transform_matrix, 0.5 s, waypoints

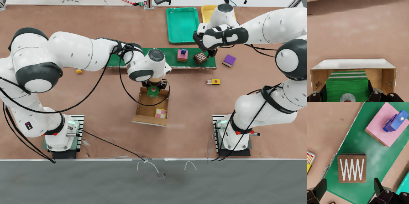R 449 -359 153, 0 0 -100, 87 49 0, 87. L 204 -32 128, -1 1 -100, -15 -99 -1, 67. Camera -224 -12 1124, 33 -2 -95, -1 -100 1
right matrix: -0.490 0.872 -0.003 0.449 0.872 0.490 0.004 -0.359 0.005 0.000 -1.000 0.153; gripper: 0.087
left matrix: 0.988 -0.151 -0.013 0.204 -0.151 -0.988 0.014 -0.032 -0.015 -0.012 -1.000 0.128; gripper: 0.067

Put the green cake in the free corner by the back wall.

right matrix: -0.491 0.871 0.000 0.450 0.871 0.491 -0.002 -0.359 -0.002 -0.001 -1.000 0.153
left matrix: 0.989 -0.149 -0.003 0.139 -0.149 -0.989 -0.002 -0.016 -0.002 0.002 -1.000 0.128; gripper: 0.052
